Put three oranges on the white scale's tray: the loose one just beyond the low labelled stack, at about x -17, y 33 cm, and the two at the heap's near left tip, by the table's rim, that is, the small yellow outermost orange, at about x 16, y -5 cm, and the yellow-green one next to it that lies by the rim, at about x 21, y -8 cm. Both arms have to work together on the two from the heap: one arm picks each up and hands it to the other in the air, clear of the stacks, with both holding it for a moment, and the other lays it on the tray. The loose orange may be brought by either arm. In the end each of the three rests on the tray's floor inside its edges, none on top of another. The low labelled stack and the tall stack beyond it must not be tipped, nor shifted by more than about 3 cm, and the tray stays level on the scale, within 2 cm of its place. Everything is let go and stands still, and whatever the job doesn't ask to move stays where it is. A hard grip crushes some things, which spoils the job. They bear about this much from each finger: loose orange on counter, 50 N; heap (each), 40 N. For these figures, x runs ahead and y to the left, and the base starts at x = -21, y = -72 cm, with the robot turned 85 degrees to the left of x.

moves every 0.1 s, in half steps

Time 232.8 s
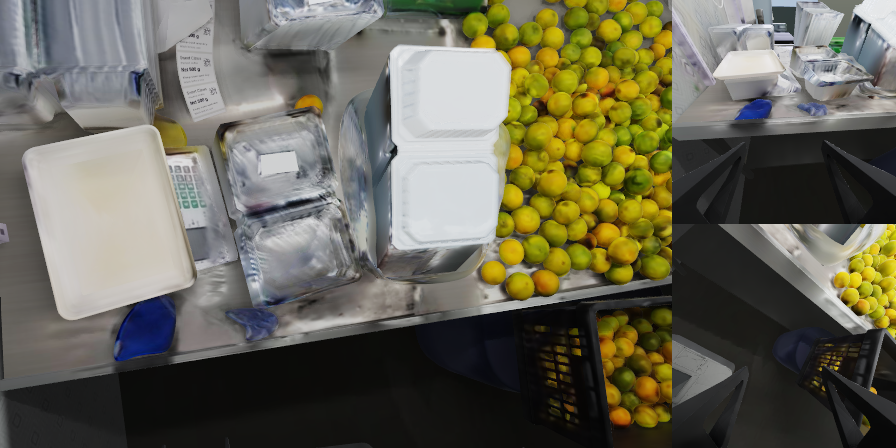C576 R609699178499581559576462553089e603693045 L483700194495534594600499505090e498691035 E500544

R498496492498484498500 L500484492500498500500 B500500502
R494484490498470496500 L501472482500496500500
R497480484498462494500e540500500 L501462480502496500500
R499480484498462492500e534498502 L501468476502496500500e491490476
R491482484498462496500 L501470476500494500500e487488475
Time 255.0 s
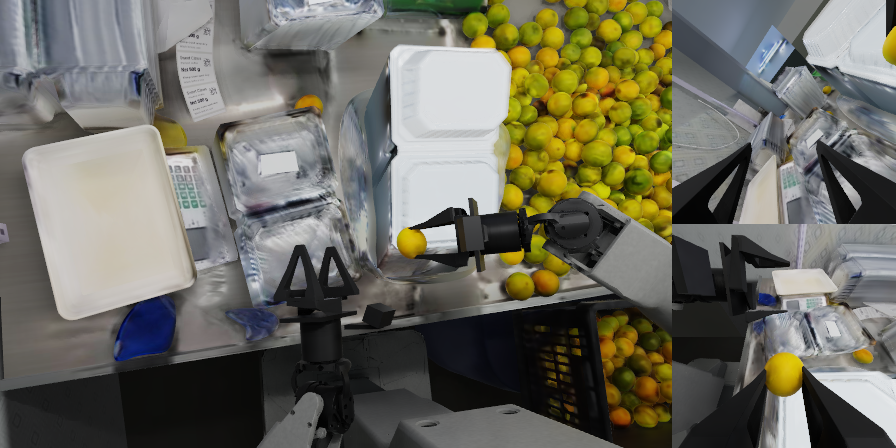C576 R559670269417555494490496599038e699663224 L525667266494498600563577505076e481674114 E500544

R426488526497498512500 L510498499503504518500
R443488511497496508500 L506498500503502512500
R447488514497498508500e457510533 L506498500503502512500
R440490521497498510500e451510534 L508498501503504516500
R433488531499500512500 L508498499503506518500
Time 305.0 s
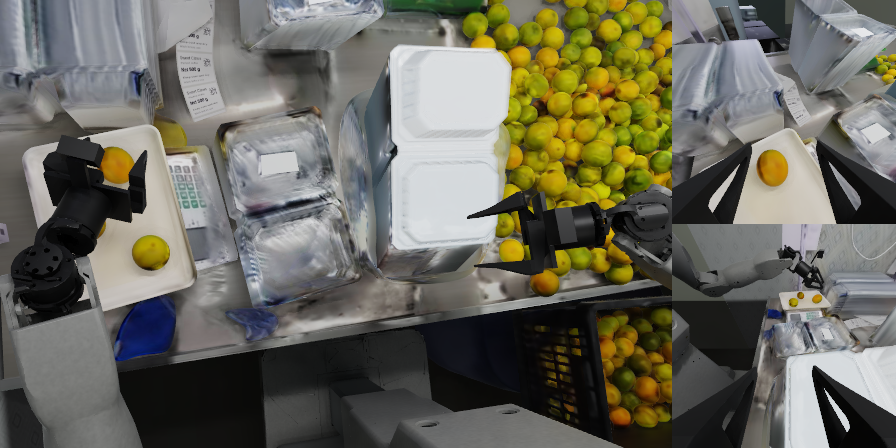C576 R579657267410541489487499599066e719645215 L454678302519546587598500479077e471684154 E500544

done
